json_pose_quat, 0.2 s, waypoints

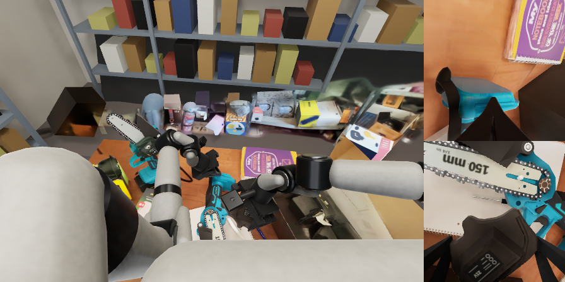R 318 -26 151, -14 35 -93, 90 44 3, 80. L 503 34 88, 14 -61 -78, 7 -78 62, 0. Base. Camera 62 62 702, 70 0 -72, 0 -100 0
{"right": {"position": [0.318, -0.026, 0.151], "rotation": [0.155, -0.517, -0.834, -0.115], "gripper": 0.080}, "left": {"position": [0.503, 0.034, 0.088], "rotation": [0.326, 0.942, 0.055, 0.057], "gripper": 0.000}, "base": [0.000, 0.000, 0.000]}

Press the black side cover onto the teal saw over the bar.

{"right": {"position": [0.319, -0.022, 0.152], "rotation": [0.159, -0.458, -0.868, -0.107], "gripper": 0.040}, "left": {"position": [0.499, 0.035, 0.082], "rotation": [0.318, 0.945, 0.060, 0.050]}}
